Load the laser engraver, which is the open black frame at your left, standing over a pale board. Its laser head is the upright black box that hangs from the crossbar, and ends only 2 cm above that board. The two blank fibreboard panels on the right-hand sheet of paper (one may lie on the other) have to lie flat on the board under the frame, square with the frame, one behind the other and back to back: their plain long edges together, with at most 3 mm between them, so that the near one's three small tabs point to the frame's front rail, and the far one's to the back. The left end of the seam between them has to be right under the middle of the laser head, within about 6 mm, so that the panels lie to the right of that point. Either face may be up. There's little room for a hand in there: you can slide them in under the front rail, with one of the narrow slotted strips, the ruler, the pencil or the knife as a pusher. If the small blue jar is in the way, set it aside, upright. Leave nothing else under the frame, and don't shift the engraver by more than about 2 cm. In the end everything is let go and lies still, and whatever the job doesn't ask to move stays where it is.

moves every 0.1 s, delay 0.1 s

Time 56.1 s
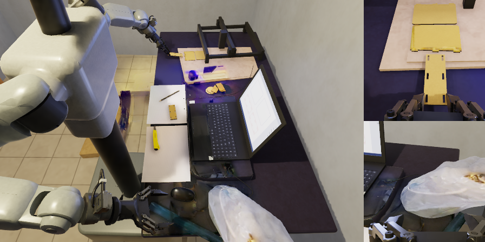C552 R495678302581555519523500403090e343614293 L480720572560580505511498401035e379619512

hold
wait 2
L500504499500499500490
L500509499
L501510499
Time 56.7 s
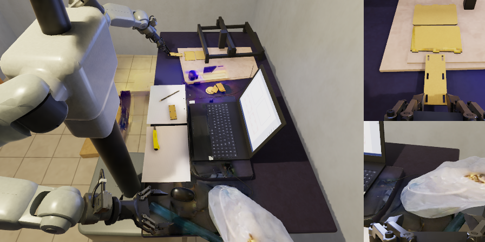C552 R495678302581555519523500403090e343614293 L481721572560580505511498401035e380620513

L502508501
L509504502
L514503502500499502490
L521502503
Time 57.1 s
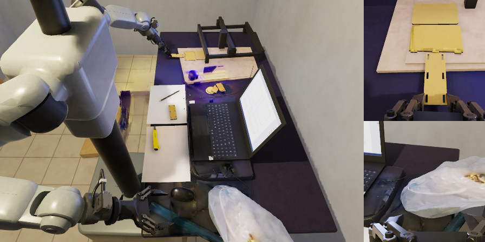C552 R495678302581555519523500403090e343614293 L484723573559580506512498401035e383621514

L525502503500500502490
L525502504
L525502504500500503490
L525502504500500503490e527495512
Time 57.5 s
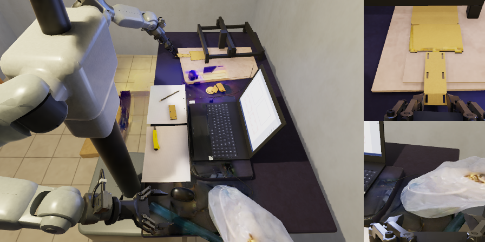C552 R495678302581555519523500403090e343614293 L495723574557582505512498401035e392621518

L526501504
L524503505500500503490
L524503505500499503490
L526501505
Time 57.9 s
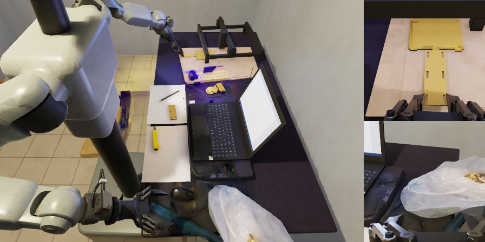C552 R495678302581555519523500403090e343614293 L506723575555583505512498401035e403621521

L525503504500499502490
L524502504500500503490e530498505
L520501504e526498503
L514501504
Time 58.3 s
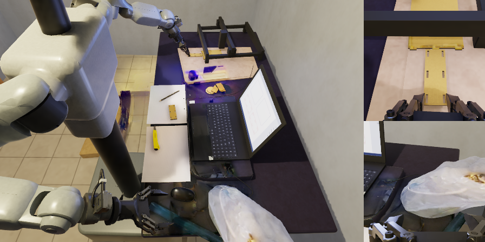C552 R495678302581555519523500403090e343614293 L516723576553585505512499401034e413621523

L511503502500499502490
L510502501
L509502500499500502490
L506503501
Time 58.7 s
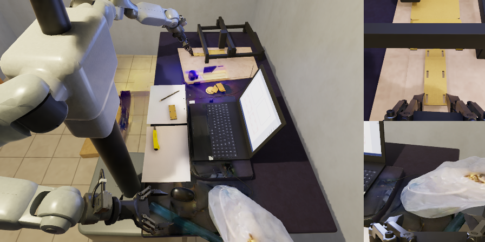C552 R495678302581555519523500403090e343614293 L520724577551586505512499401034e419623522

L506502501
L503503500e506496501
L503502499500500502490e508496502
L502502502501500503490
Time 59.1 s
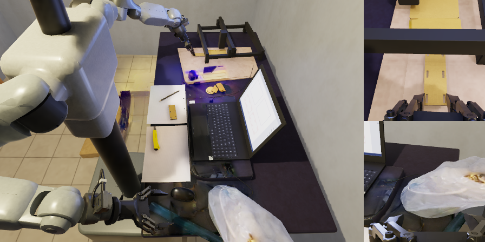C552 R495678302581555519523500403090e343614293 L523724577550586504512498401034e422623522

L504502501
L502503499
L500503499
L498503499
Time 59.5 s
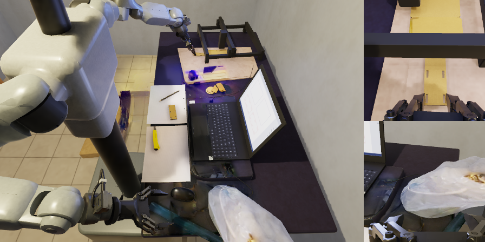C552 R495678302581555519523500403090e343614293 L524724578549587505512499401034e424624522

L498502499
L499502499
L499502499
L499502499
L499502499
L499502499
L499502499
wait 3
L504501501500500502490
L509501501
L509499501
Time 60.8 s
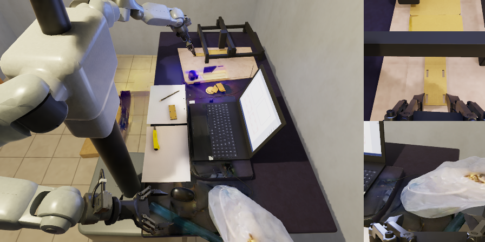C552 R495678302581555519523500403090e343614293 L525725577547588505512499401034e426625522

L508498502499500500490
L508498503
L509498503500499500490
L506498502
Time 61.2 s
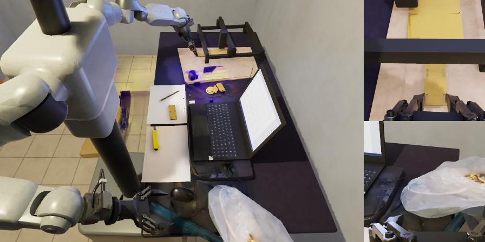C552 R495678302581555519523500403090e343614293 L527725578546589504512499401034e431626520

L506498502500500500490
L507498503e512496500
L508498503500500501490e513496500
L505498504500500501494
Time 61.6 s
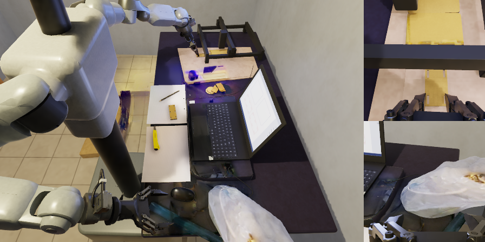C552 R495678302581555519523500403090e343614293 L529725578545589504512499401026e434626520

L504497502
L502497502
L501497501
L501497501
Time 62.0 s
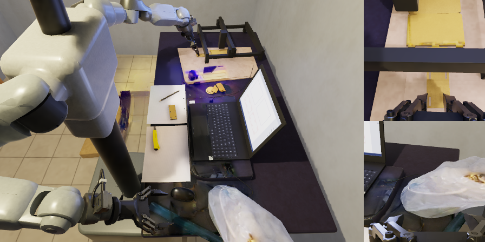C552 R495678302581555519523500403090e343614293 L530725578544589504512498401025e436626520

L502497502
L502498502
L501498501
hold
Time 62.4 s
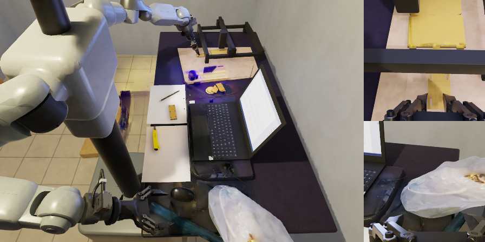C552 R495678302581555519523500403090e343614293 L530725578545589504512498401025e436626520

hold
L501498502
hold
hold
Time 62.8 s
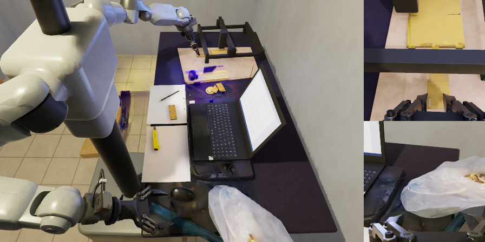C552 R495678302581555519523500403090e343614293 L530725578545589504512498401025e435626520

hold
hold
L499500500501500500527
L500500500500500500527
L501501499500500500519
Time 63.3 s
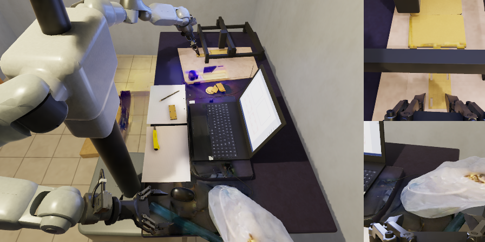C552 R495678302581555519523500403090e343614293 L530725578545589504512499401046e435626520

L500501500500500500505
L499502498
L500501498
hold
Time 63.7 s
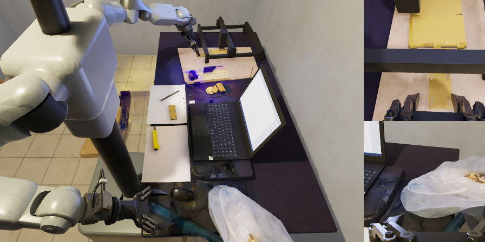C552 R495678302581555519523500403090e343614293 L530725579545589504512499401050e435626520

L499501498
L498501497500499500500
L497501497
L497500498500499501500
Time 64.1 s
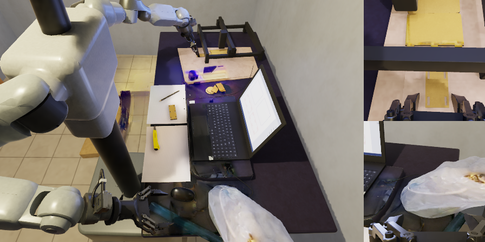C552 R495678302581555519523500403090e343614293 L530726577545589504513498401051e434626520

L497501500
L499502501
L500502502
L500503501
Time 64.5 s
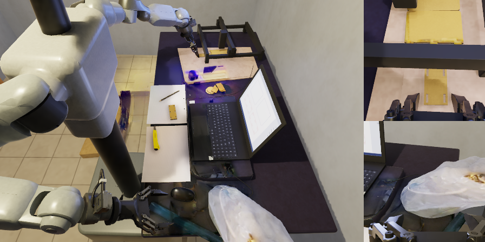C552 R495678302581555519523500403090e343614293 L529726577544590505513498401051e434626520

L499503500e502495502
L500500500
L500500500500500500500
hold
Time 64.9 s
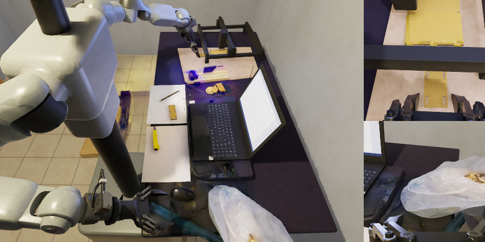C552 R495678302581555519523500403090e343614293 L530726577545589504513498401051e434625520

hold
hold
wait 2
L499499501
L499499500500500500474
